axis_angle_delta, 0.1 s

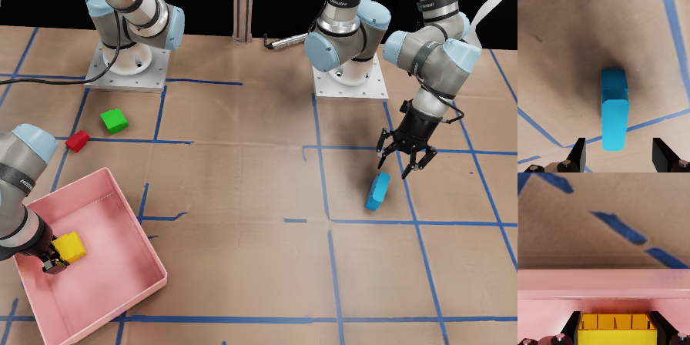R 651 -418 19, 0 0 -100, -83 -56 0, 63. L 449 396 101, 45 -22 -87, 44 90 1, 60. Camera 877 -5 825, -49 7 -87, 1 100 7

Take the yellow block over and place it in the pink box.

right position: 0.0 0.0 0.3; rotation: 0.27 0.96 -0.06 0.3; gripper: 2.3
left position: 0.0 0.0 0.0; rotation: -0.86 0.04 0.51 0.1; gripper: 6.0
